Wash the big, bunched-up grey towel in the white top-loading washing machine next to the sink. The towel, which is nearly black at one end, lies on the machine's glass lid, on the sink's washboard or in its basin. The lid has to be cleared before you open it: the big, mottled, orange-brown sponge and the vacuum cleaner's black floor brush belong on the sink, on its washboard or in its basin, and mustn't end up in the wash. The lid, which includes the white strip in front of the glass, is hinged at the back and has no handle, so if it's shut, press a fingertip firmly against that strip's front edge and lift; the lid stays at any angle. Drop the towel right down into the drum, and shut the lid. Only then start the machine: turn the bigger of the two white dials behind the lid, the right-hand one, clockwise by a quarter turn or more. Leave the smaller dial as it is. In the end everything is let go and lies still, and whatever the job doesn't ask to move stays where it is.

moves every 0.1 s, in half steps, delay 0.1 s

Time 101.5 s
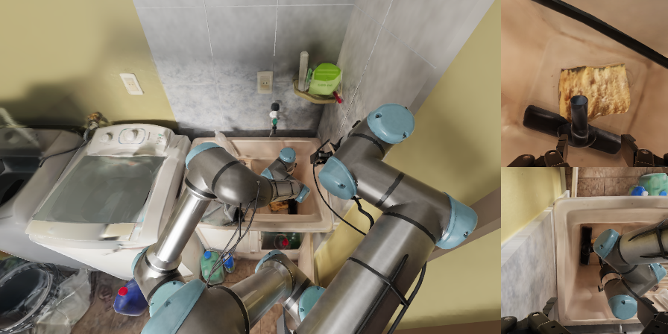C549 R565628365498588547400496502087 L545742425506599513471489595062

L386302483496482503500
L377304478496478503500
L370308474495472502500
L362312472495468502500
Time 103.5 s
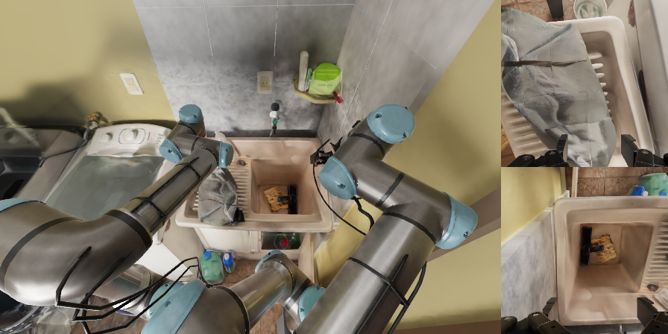C549 R565628365498588547400496502087 L442673402491599513402489518062

L273480435508420498500
L274482433508420498500
L276490429512420495500
L279496428513420493500
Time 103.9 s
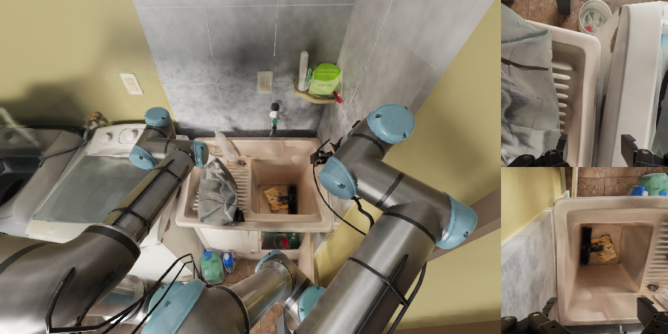C549 R565628365498588547400496502087 L414671394488598513402490485062

L281504425516420491500
L283510421518420487500
L285520418522420485500
L287528414526420482500
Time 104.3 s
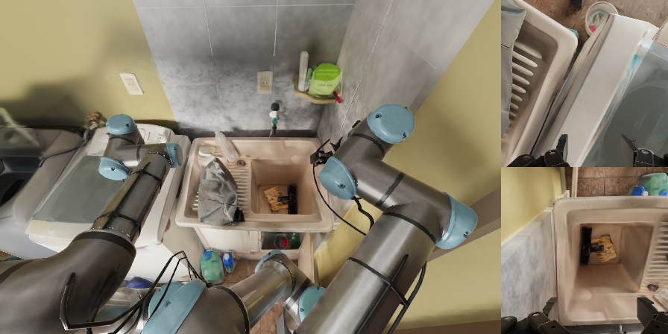C549 R565628365498588547400496502087 L388671386487598515412495453062

L288538413528422481500
L290542409529422480500
L291546407532422479500
L292548406532422479500
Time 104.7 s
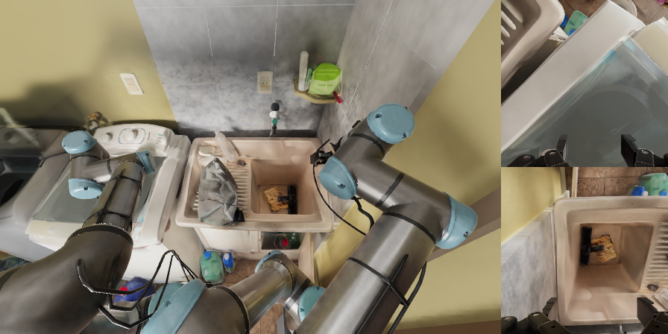C549 R565628365498588547400496502087 L362675376488597522432508427062

L305552397538422477500
L316554390541424475500
L343560375552428472525
L366564362563430469525
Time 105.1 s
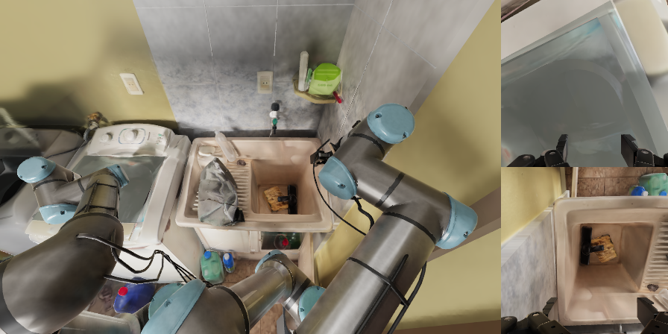C549 R565628365498588547400496502087 L339681364488594533461526412062

L396568345575436468525
L419570332585438467525
L442576340583444470518
L457580351579450473500
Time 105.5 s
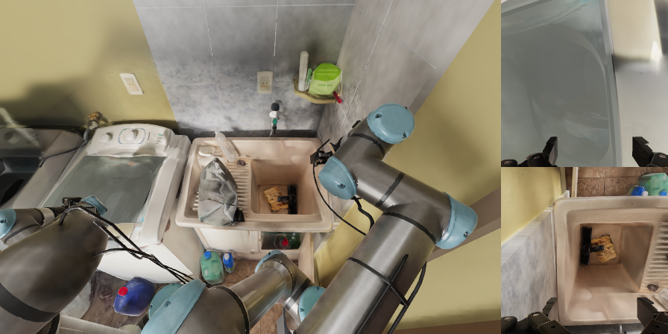C549 R565628365498588547400496502087 L324689347488582556491555417085

L474590390562464479500
L485598428545474484500
L495606468528484490500
L499610497517490494500
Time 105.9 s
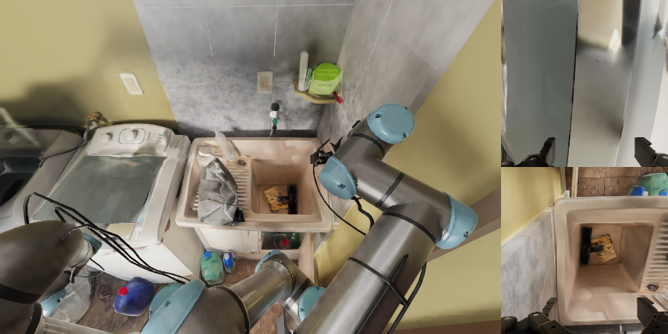C549 R565628365498588547400496502087 L320700333484565574510576435087

L501592519508496498500
L502572533
L502548533
L501532530
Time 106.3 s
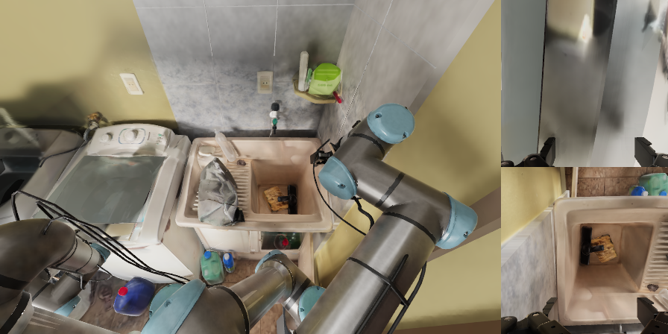C549 R565628365498588547400496502087 L319711334483562577513579440087

L502518522
L499510513
L501506507
L500504504
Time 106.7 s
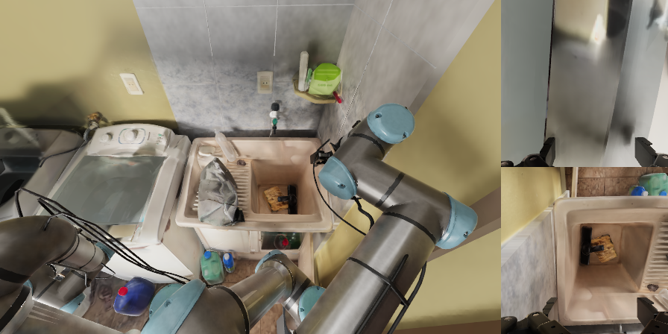C549 R565628365498588547400496502087 L320713337483562577513579440087

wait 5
L502500501
L501498503
hold
L500498504
L500498504
L500498504
L500498504
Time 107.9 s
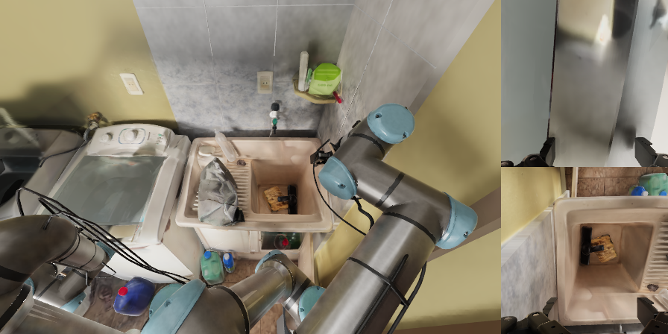C549 R565628365498588547400496502087 L320714338483562577513579440087

L499498506
L500500504
L500500504
L500500504
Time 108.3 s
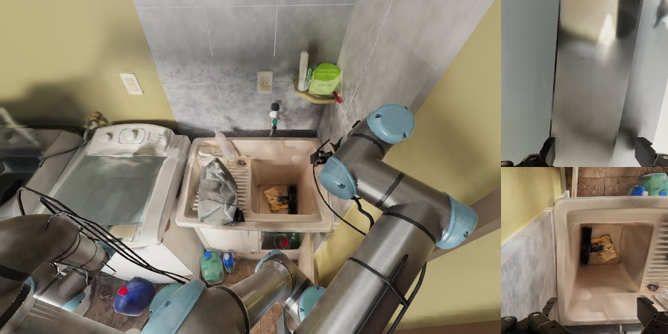C549 R565628365498588547400496502087 L320714339483562577513579440087

hold
L500500504
L502500505
L501502507
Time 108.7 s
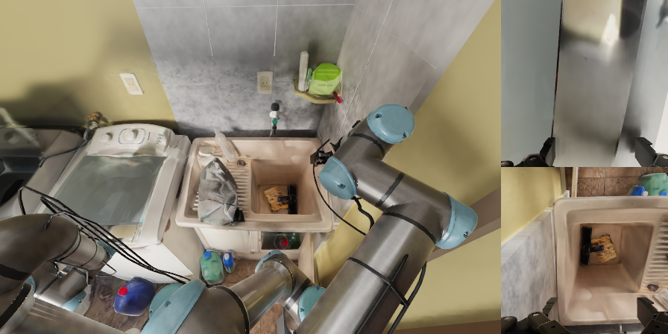C549 R565628365498588547400496502087 L320714339483562577513579440087

L501502507
L500502504
L500502504
L500500504
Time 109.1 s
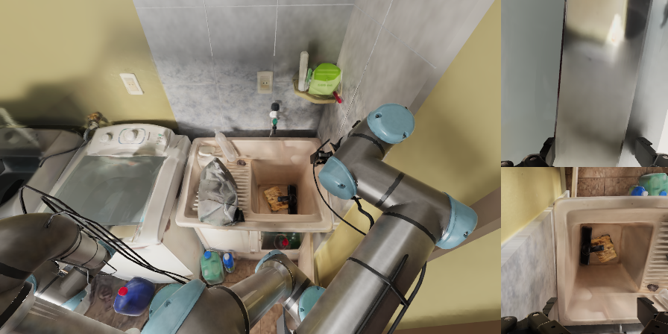C549 R565628365498588547400496502087 L320714340483562577513579440087

hold
L500500500
hold
L501498498
L502498496
L503498495
L502496492
L502496492
L500496491
L500496491
L499496493
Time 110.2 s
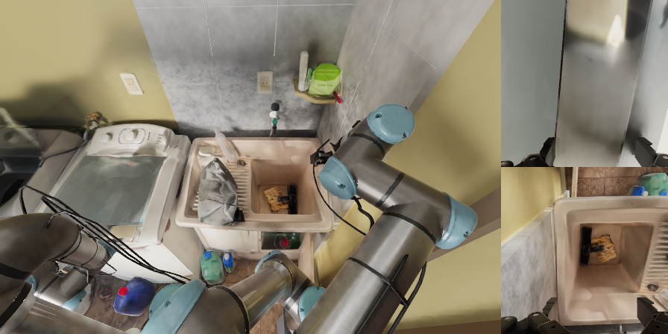C549 R565628365498588547400496502087 L320713340483562577513579440087

L499498493
L500498496
L500498496
hold
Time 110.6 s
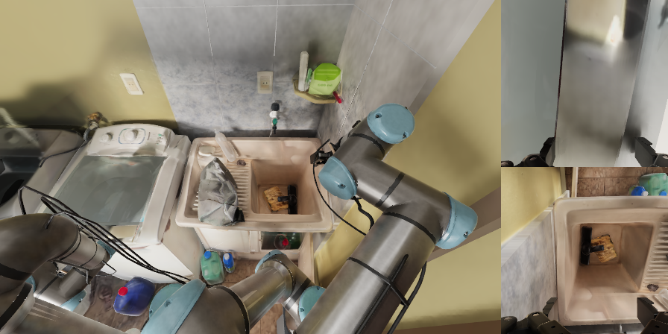C549 R565628365498588547400496502087 L320713340483562577513579440087

L500500500
L500500504
L501500507
L500498509
L500496512
L500494512
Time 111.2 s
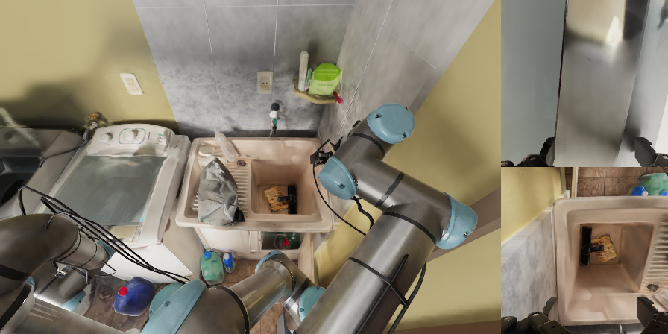C549 R565628365498588547400496502087 L320713339483562577513579440087

L500492512
L499492511
L499492511
L499492511
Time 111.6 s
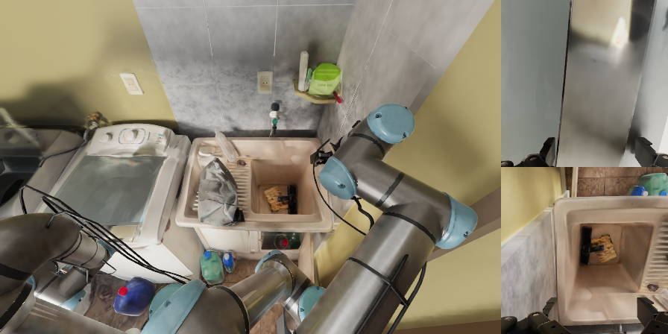C549 R565628365498588547400496502087 L320712340483562577513579440087

L499492513
L499490513
L500490512
L499490511
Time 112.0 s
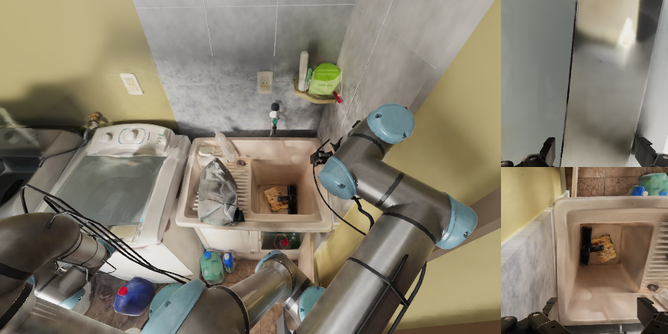C549 R565628365498588547400496502087 L320711341483562577513579440087

L499492511
L500492509
L500492509
L500490509
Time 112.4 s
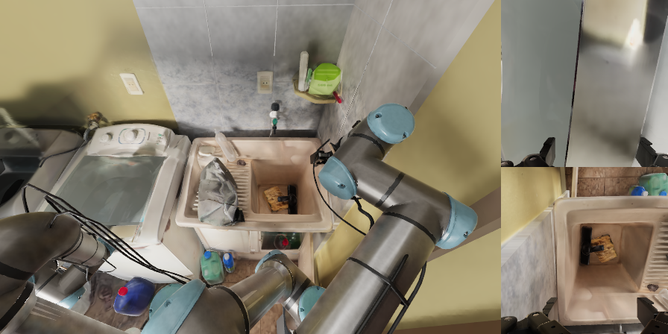C549 R565628365498588547400496502087 L320710342483562577513579440087

L500488509
L500488509
L500486509
L500486509
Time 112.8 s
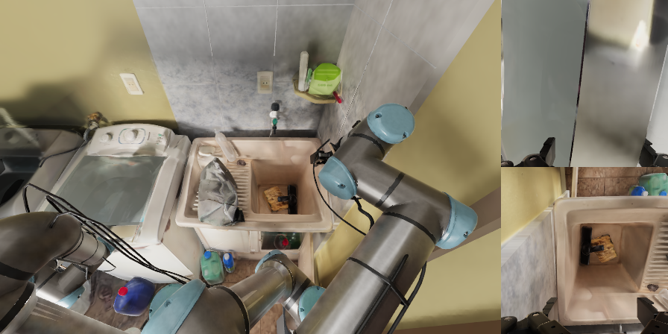C549 R565628365498588547400496502087 L320709343483562577513579440087

L500484509
L498482508
L499480506
L499478506
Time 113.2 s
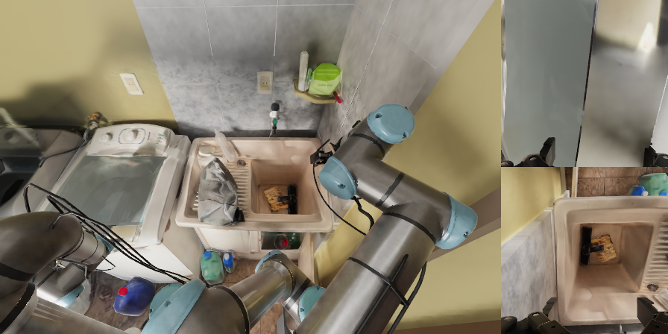C549 R565628365498588547400496502087 L320708343483562577513579440087

L500474509
L500470509
L499468511
L500468512
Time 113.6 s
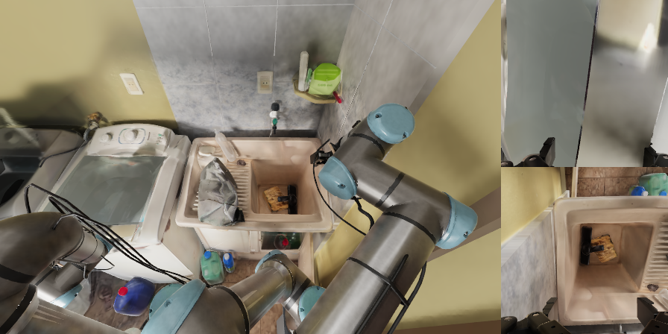C549 R565628365498588547400496502087 L320706343483562576514578439088

L500466512
L500466512
L500470512
L500476512
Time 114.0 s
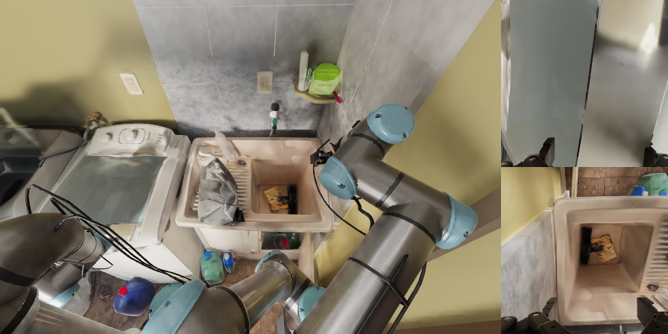C549 R565628365498588547400496502087 L320703343483563576514578439088

L500482512
L500484512
L500500500500500500500
hold
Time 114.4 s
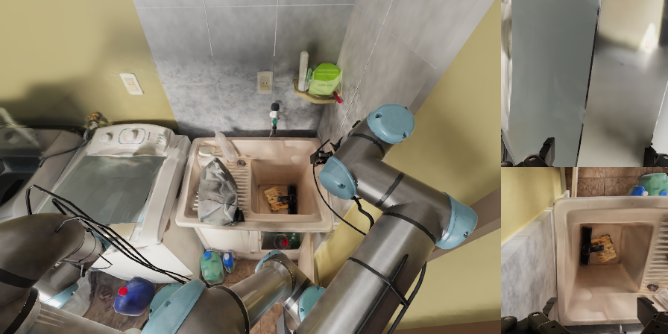C549 R565628365498588547400496502087 L320702343483563576514578439088

L499502497
hold
L500502496
L499502497
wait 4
L496488498506498501500
L493476496510496503500
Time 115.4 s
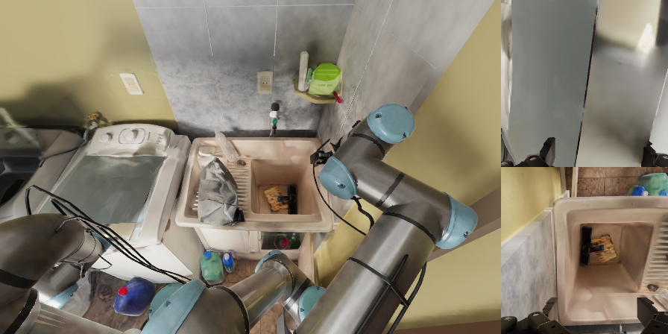C549 R565628365498588547400496502087 L320702342483563576514578439087

L491458495516492504500
L491444495519492506500
L493430496524490506500
L493420496523490508500
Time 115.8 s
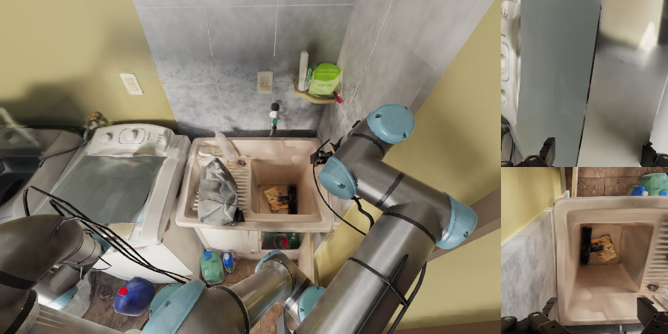C549 R565628365498588547400496502087 L319699341480559579515581443088

L495406497523492508500
L498394499523496508500
L498380504520496509500
L501372507518498508500
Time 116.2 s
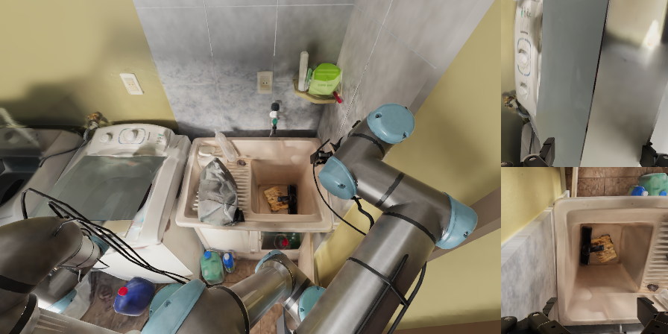C549 R565628365498588547400496502087 L318689341476551583515586451088

L500360512515496506500
L500354516513494505500
L500346525511494504500
L500342532510496503500
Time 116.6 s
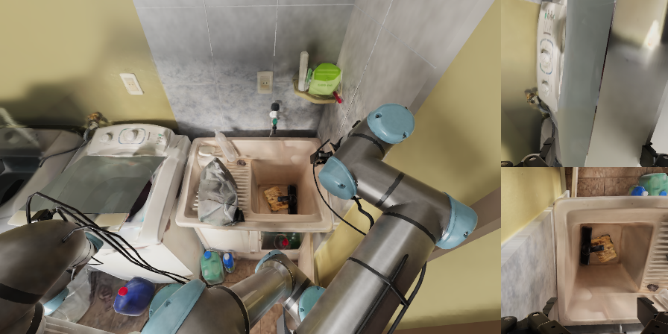C549 R565628365498588547400496502087 L318674341473545585514589457088

L503340540507498504500
L503336548507500504500
L504338555
L505340562
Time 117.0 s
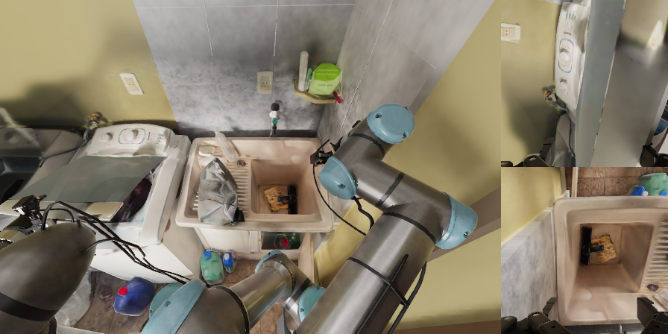C549 R565628365498588547400496502087 L318657345471542586514591460088

L505342569
L507344575500500500500
L506348581498500499500
L507352586496500500500
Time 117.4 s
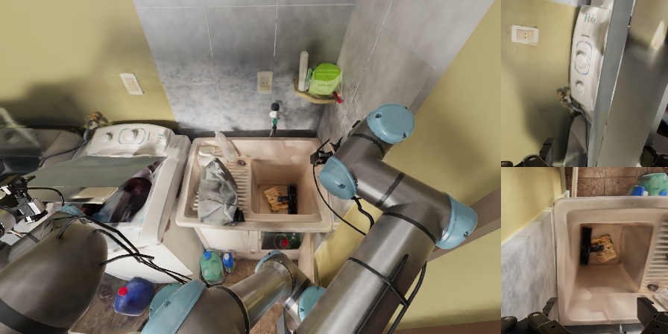C549 R565628365498588547400496502087 L318639353471542586514591461088

L507358595492502498500
L507362600490502497500
L507368607486502497500
L507372611484500496500
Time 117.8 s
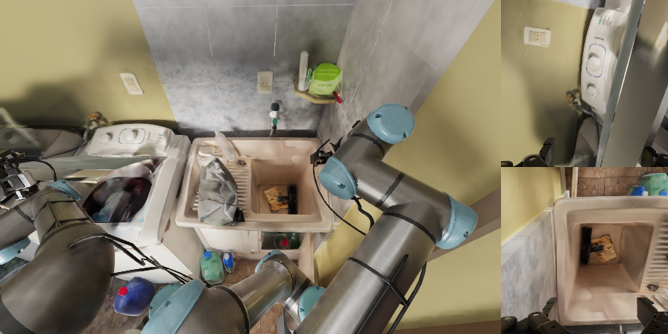C549 R565628365498588547400496502087 L318623364471545585515589458088

L507378616484500496500
L507384620484500496500
L507390625487500495500
L507394627489502496500
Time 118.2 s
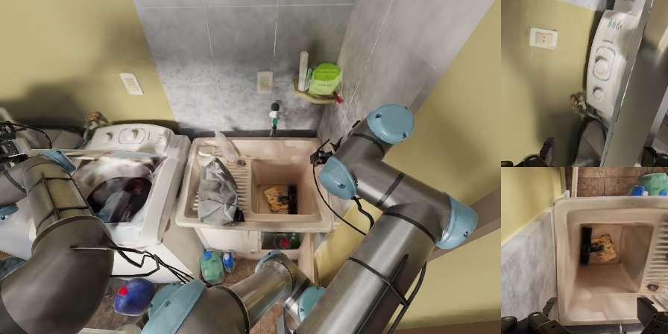C549 R565628365498588547400496502087 L318609377472551581517586451088

L507402627492502498500
L507406627494502499500
L509416621
L508426614
